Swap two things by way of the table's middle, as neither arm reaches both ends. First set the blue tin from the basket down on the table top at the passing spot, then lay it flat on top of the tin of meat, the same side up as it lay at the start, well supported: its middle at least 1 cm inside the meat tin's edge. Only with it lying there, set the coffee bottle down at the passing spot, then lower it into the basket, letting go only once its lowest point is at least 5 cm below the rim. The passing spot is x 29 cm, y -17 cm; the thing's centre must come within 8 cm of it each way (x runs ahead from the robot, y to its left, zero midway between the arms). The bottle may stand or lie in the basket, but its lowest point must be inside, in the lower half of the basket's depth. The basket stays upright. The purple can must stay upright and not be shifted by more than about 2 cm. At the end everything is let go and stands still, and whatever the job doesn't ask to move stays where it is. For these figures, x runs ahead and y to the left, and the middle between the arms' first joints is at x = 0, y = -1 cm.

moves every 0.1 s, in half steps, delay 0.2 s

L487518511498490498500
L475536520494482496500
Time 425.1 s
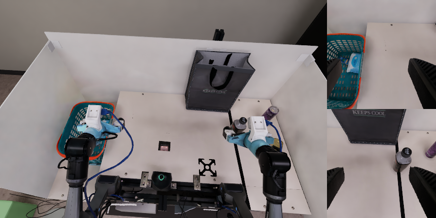C555 R587662340504564576600497498094 L444662352505564577600499494095

L453564537492468495500
L436584555489458493500
L421608570485448489492
L411620578485444487492
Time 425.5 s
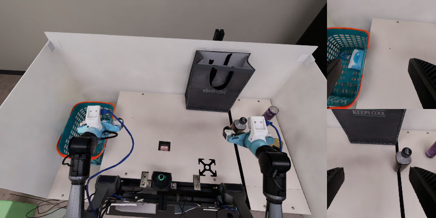C555 R587662340504564576600497498094 L440669355499566575600497504095

L408624581487446487492
L408624581487448487495
L408622581489450489493
L407624579489452489495
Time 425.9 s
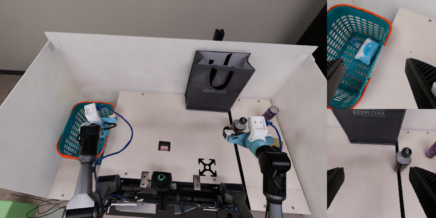C555 R587662340504564576600497498094 L423693368480576562592493538084

L407624579491454489494
L407626579491456489500
L407624579491458489494
L410620581493460490500
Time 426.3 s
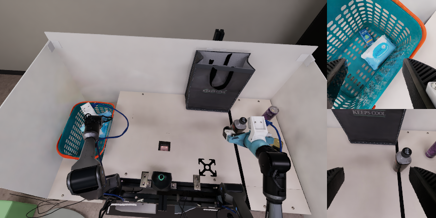C555 R587662340504564576600497498094 L408716380471583547578492562076

L415626576493462490494
L425634570493464492500
L440634554495470492500
L453632541496474494500
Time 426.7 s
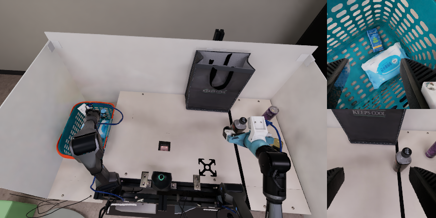C555 R587662340504564576600497498094 L394738391466588534562493578069

L468606528498482496500
L479584522500486498500
L487546515502492500500
L493518513
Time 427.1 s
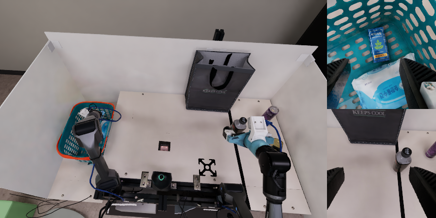C555 R587662340504564576600497498094 L389757395465590527553495585069

L495502508
L497498508
L496500506
L496500506
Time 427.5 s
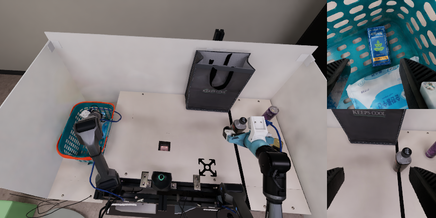C555 R587662340504564576600497498094 L388761395465590526551495586069

L496500506
L496500506
L496500506
L496500506
L496500504
L496500504
L496500504
L496500504
L496500504
L499518508504492498500
L499534510508484495500
L495554514510482495500
L491564517508484495500
L485560519506490498500
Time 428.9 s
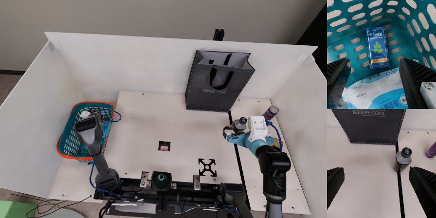C555 R587662340504564576600497498094 L387765396464589527545491589069

L481552519
L487532513
L492516507
L498504502
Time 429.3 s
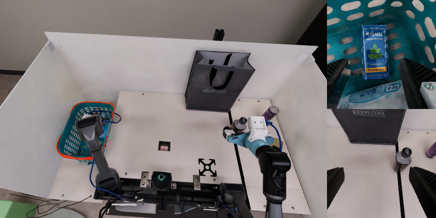C555 R587662340504564576600497498094 L385773399464589527541489590069

hold
L500500502500500500460
L500500502500500500460
L498500500500500500460
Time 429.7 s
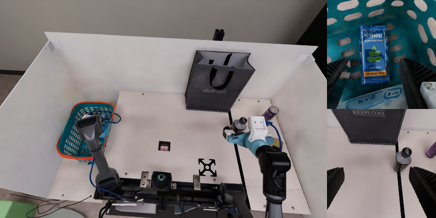C555 R587662340504564576600497498094 L385775399464589527541489590062

L500502500500500500462
L500502500500500500462
L500502500500500500462
hold
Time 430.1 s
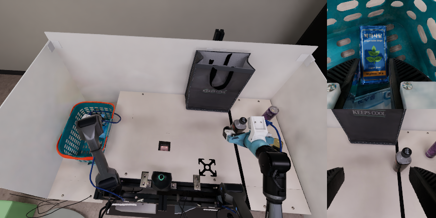C555 R587662340504564576600497498094 L385774400464589528541489590039

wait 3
L500478500
L502456498
L506416494498504500490
L509382491500506500490
L517354481498510500490
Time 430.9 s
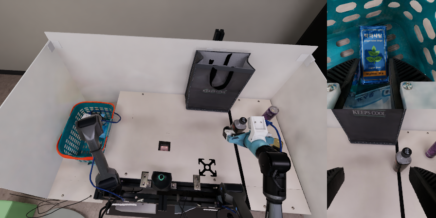C555 R587662340504564576600497498094 L385770400465589529543488590039

L526342474496514498490
L530336470494516498490
L534336470494518498490
L544336471498522498490
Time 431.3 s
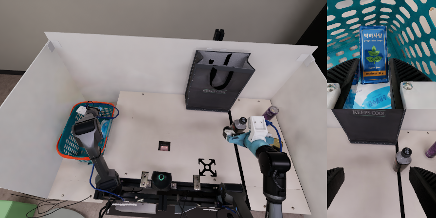C555 R587662340504564576600497498094 L387748399466589530547488587039

L554338472498528498490
L592366467498540496490
L626392463498550496490
L656442461498560496490
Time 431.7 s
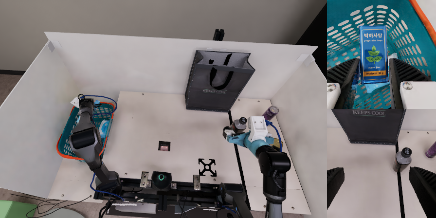C555 R587662340504564576600497498094 L394719393470590533559490580039

L671482456498564496490
L675510453496568496490
L675518457498568498490
L674514464502572498490
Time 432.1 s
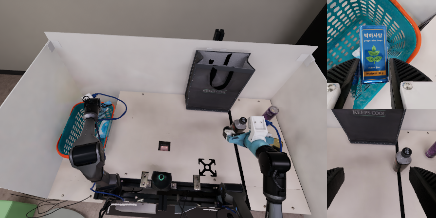C555 R587662340504564576600497498094 L416713388482590539580490560039

L672512466506574498490
L672512464506574496490
L674514462504574496490
L674514460504574496490
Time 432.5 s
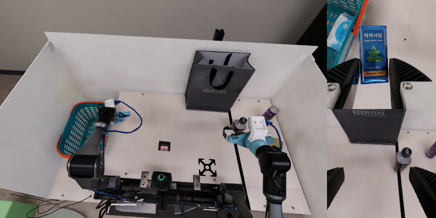C555 R587662340504564576600497498094 L447717381501591541598491519039

L673514458504574496490
L671516458506574496490
L671518458504572496490
L671524456502570496490
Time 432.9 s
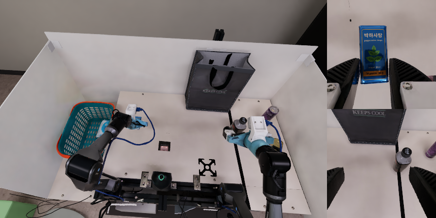C555 R587662340504564576600497498094 L471719375516591539598490482039

L671524454502568496490
L673516458504564494490
L676514459504562494490
L675512457504558494490
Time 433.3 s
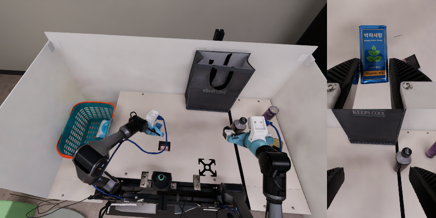C555 R587662340504564576600497498094 L502725367532591527581489442039

L675514455504556494490
L667514456502550494490
L659516457502546494490
L622528463502534494490
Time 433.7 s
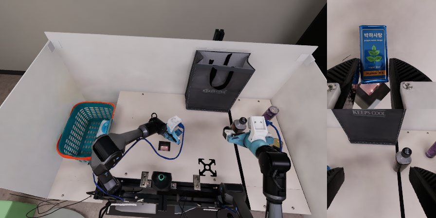C555 R587662340504564576600497498094 L526728361539590518561489422039

L586544468500524496490
L549548478498514498490
L529542490500506496490
L520520495500502494490
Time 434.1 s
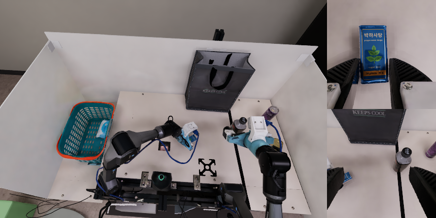C555 R587662340504564576600497498094 L545737356542590510545489412039

L516504495502502494490
L509498491
L507500491
L507498489
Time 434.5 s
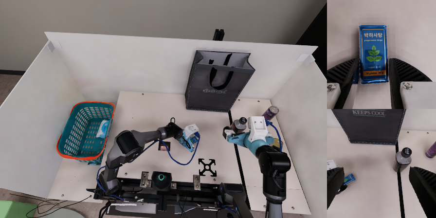C555 R587662340504564576600497498094 L546739357544589511545489411039

L507498489
L507498489
L507498489
L507498489
L505498492
L504498496
hold
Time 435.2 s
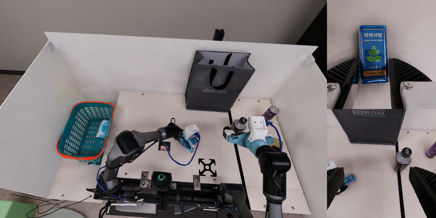C555 R587662340504564576600497498094 L547739356544589510544488411039

hold
hold
L500498498500500500527
L500498498500500500527
L500500500500500500523
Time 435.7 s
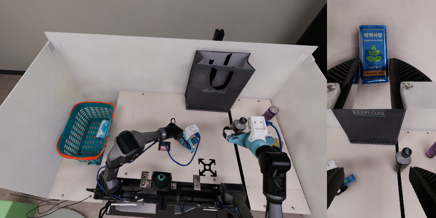C555 R587662340504564576600497498094 L547739355544589510544488411042

L500498500500500500505
hold
hold
hold
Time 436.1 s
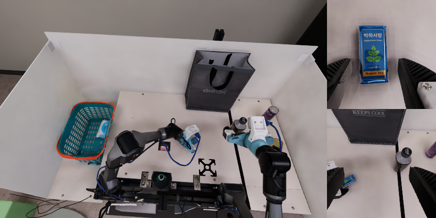C555 R587662340504564576600497498094 L547739355544589510544488411065

R490518503498494500500 L492480497
R478538508494488500500 L484462495
R461568513490478501500 L463432491500498498500
R447584520490472499500 L443412488502496500500
R434606525488466499500 L417400484506492500500
R426618527486464499500 L397394483510486497500
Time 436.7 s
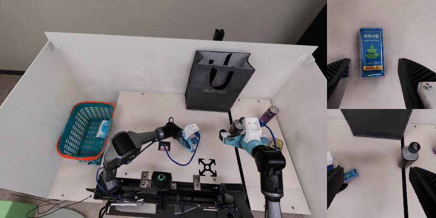C555 R583671341498569572600498505094 L545732354546588510543488410065

R424628531484464497500 L382392482514484497500
R422632534482466495500 L378392483514482495500
R418632534483466493500 L380392482514480495500
R420632532483468493500 L380394482514478495500
